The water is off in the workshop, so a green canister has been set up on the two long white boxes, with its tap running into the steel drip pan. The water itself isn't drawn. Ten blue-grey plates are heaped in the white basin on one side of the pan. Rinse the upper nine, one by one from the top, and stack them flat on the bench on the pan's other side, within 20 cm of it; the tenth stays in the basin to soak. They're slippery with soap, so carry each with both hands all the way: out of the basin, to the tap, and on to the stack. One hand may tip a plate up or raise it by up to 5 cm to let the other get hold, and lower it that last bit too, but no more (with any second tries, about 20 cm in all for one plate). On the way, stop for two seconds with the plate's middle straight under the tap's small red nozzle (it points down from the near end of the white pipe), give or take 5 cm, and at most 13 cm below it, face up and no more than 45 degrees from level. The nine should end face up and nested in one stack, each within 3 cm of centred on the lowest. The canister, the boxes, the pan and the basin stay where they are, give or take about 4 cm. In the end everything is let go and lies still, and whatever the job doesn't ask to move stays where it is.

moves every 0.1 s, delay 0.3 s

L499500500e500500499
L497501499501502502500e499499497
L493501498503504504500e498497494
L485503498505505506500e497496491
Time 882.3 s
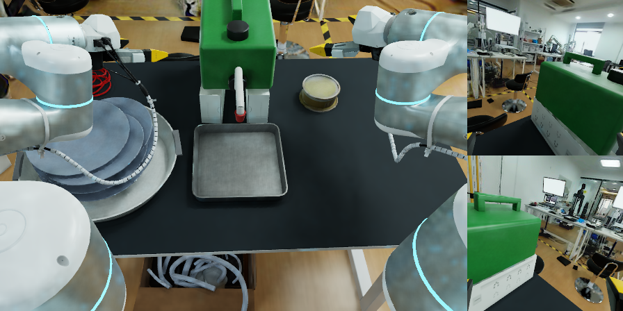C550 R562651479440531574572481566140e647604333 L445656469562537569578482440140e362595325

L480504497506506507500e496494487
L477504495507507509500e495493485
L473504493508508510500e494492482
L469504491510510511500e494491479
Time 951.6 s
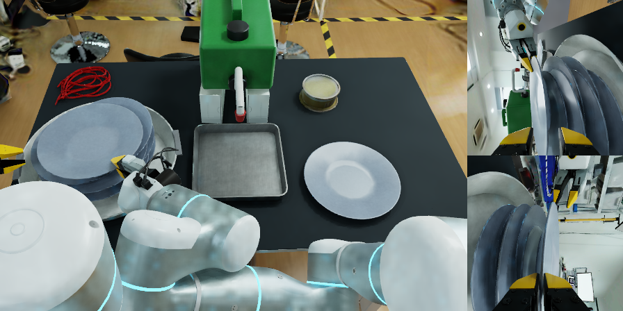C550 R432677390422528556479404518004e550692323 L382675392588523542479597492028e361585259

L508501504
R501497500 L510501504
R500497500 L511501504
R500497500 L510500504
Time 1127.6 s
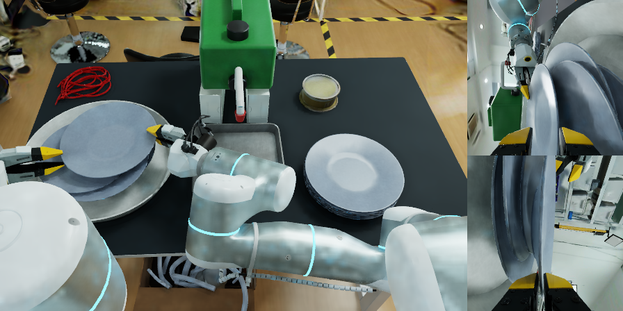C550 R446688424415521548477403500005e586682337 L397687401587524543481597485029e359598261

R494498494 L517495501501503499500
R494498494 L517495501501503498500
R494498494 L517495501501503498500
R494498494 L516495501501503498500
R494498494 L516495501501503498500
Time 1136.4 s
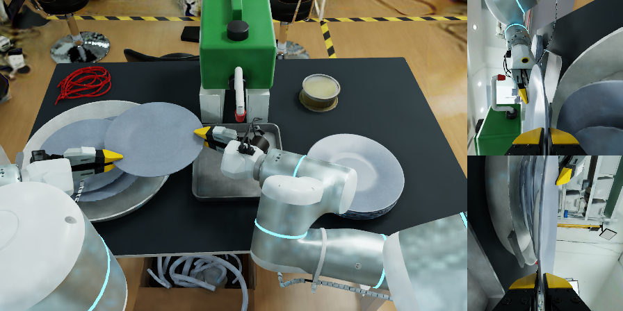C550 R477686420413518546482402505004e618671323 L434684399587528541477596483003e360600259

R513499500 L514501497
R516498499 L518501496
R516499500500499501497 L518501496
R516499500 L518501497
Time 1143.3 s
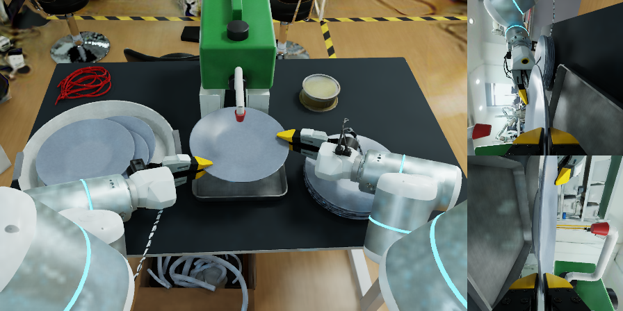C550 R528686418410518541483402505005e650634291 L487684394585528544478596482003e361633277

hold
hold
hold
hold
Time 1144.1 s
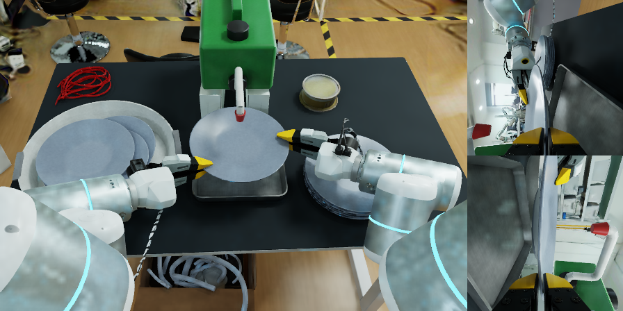C550 R528686418410518541483402505005e650634291 L487684394585528544478596482003e361633277

hold
hold
hold
hold
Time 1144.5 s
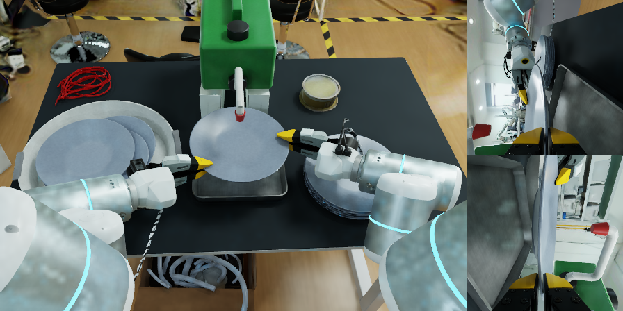C550 R528686418410518541483402505005e650634291 L487685394585528544478596482003e361633277

hold
hold
hold
R506500500 L507501498
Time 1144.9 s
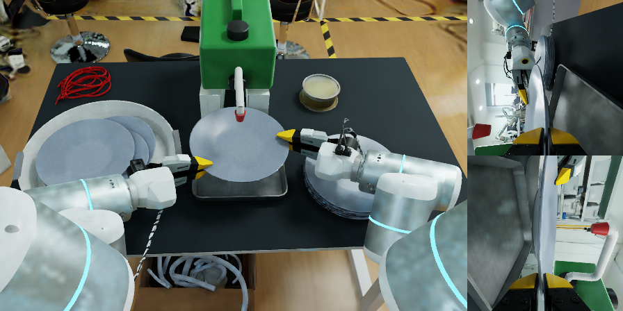C550 R528686418410517541483402505005e650633291 L487685394585528544478596482003e361634277

R512501499 L513501497
R516500498 L517501496499500500497
R517500499 L518501496
R517500499 L518501497
R517501499 L518501497
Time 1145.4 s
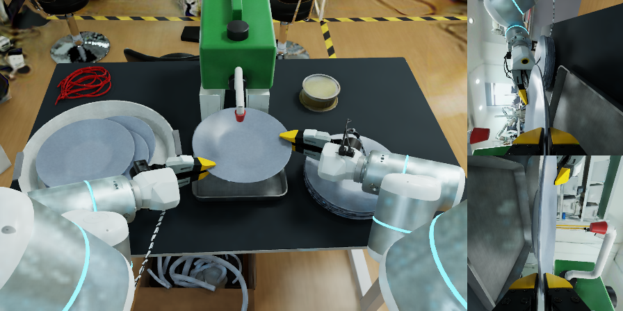C550 R530686418410517540484401505005e651632289 L489685394585528545478596482003e362636279

R517501499 L518501497500500499497e507517513
R517501499 L518501497e508518513
R512501499 L513501498
R511501499500500498497 L512501498
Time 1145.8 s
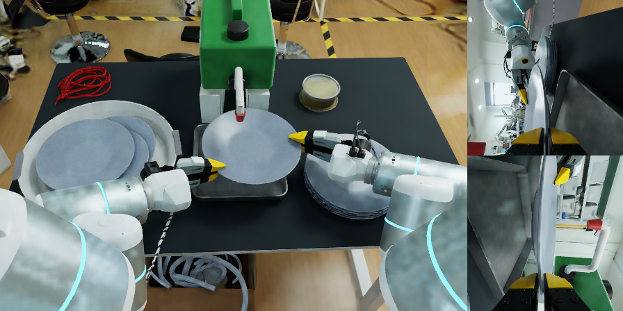C550 R536686417410517540484401505005e652628286 L495685393585528545478596481003e363640284

R513501499 L514501497
R516500499 L517501497
R517501499499499499497 L518501497500500500497
R517501499 L518501497
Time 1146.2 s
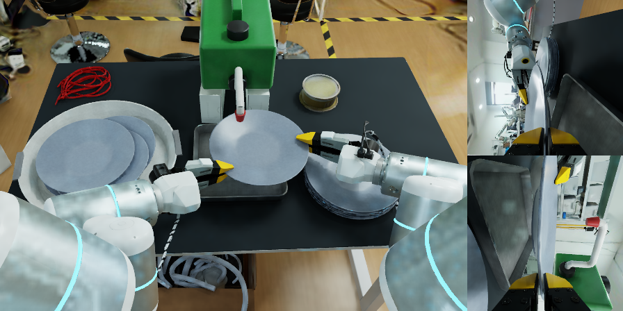C550 R541686416410518540483402505005e653625284 L500685392585528546479596481003e366645288

R517501499 L518501497
R517502499500500498497 L518502497
R517502499 L518501497501500500497
R512501500 L513501498
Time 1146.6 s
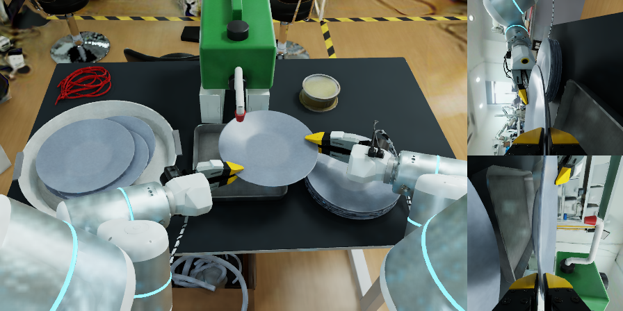C550 R546686416410519539482402505005e654620282 L505685391584528546479596481003e368650293

R512502499 L513501497
R514501498499500499497 L514501497
R517501498499499498497 L518501497500500500497
R517501499 L518501498
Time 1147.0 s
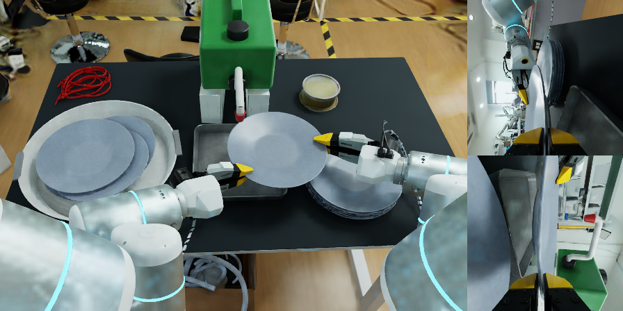C550 R551687415410520539481402505005e654617280 L511686391584527547479596482003e373656298

R517502499 L518501498
R516502499500500498497 L517501497501500500497
R516502499 L517501497
R517502499499500498497 L517501497
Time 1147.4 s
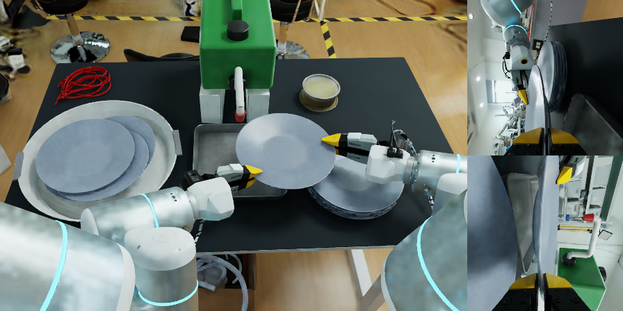C550 R557687415410521538480402506005e655612279 L517686390584527548479596481003e377661303

R513502499e501489500 L513501498
R513502499 L513500498500500499497
R514502498499499498497 L514501498
R517502498 L517501497e516511516
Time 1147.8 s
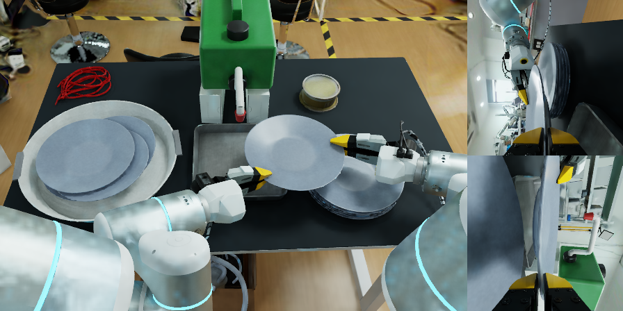C550 R562687414410523537478403506005e655609278 L522686389583527548480596482003e382666308

R518503498 L517500498
R517504498499500498497 L517501498
R518503498 L518500498500500500497
R518502498 L518500498
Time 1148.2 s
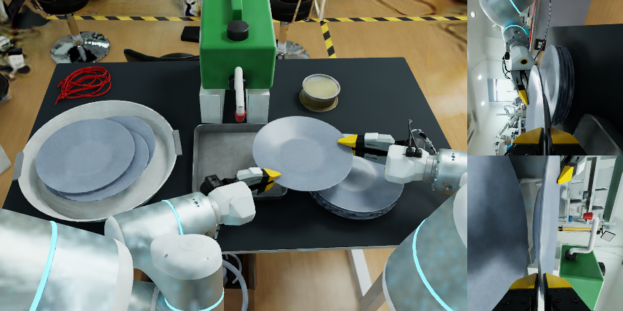C550 R567687414410524536477403507004e655605278 L527686388583526549481596481003e387670311

R518503498499500498497 L518500498
R513503499 L512500499
R512502498 L512500499
R514503498499500499497 L513500498499500500497
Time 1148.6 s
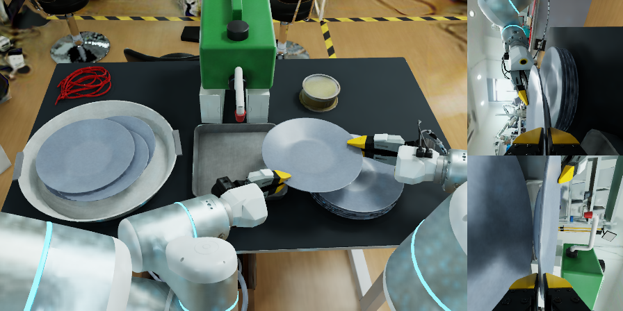C550 R573687413410525536476403507004e656602277 L533687387583526549481596480004e394674317

R518503497 L517500498
R518503497498500499497 L517500498e519510508
R518503497 L517500498500500499497e519510506
R517502498 L516500498
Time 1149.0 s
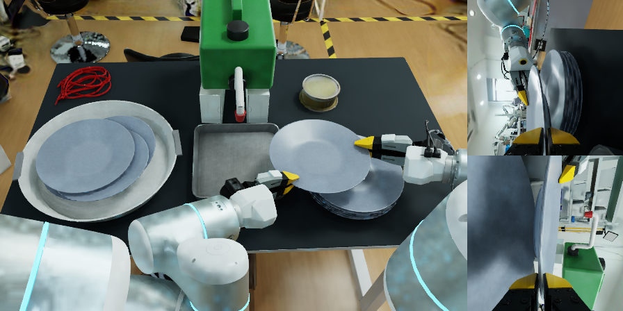C550 R577688413410526535475404508004e655600277 L538687386583526549482596479004e399677320

R517503498499501499497 L516501498
R518503497 L517501498499500500497
R513503497 L511500499
R512503498499500499497 L510500500
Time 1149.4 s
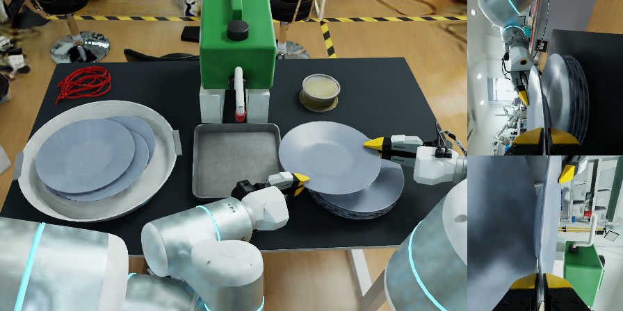C550 R583688412410527534474404509004e655597276 L544687385583526549483596479004e406680323

R513503498 L511501500
R515504498 L513501500
R513504498 L511502500
R512504498499500499497 L510501500
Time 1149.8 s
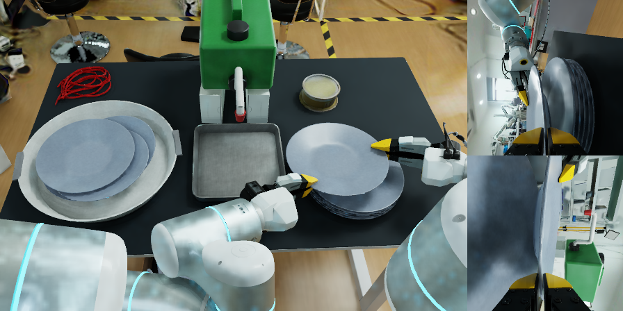C550 R588688411410528534474404510004e655596275 L549687384583526549483596477004e411683325

R511503498 L509501500
R510503498 L508501500500500500497
R509503498 L507501500
R509503498 L507501500
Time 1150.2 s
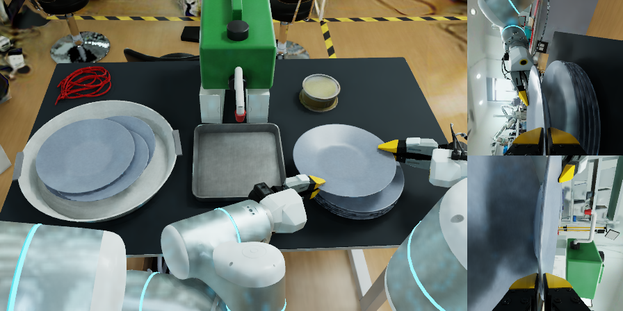C550 R592689411410528534474404510004e655595275 L553688384583526549483596477004e416685326

R508503499499500499497 L506500501
R507503499 L505500501
R507502499 L505500501
R507502499 L505500501
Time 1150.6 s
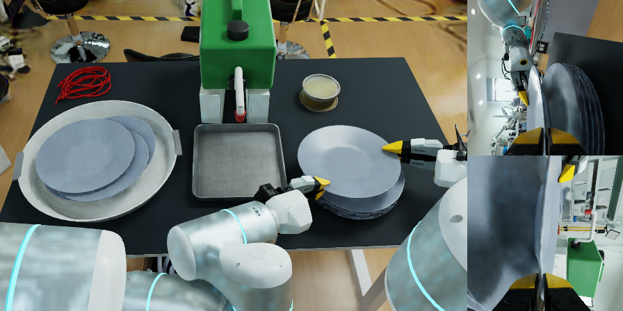C550 R595689410410528534474404511004e655594275 L555688383583526549483596477004e419686326

R506503499 L504500501
R506503499 L504501501500500500497
R506503499 L504500501
R506502499 L504500501
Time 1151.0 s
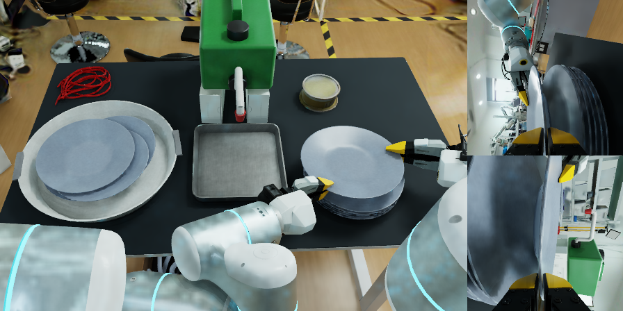C550 R596689410410529534473404511004e655594275 L557688383583526549483596477004e421686327

R506502499 L504500501
R506502499 L504500501
R506502499 L504500500
R506502499 L504500500
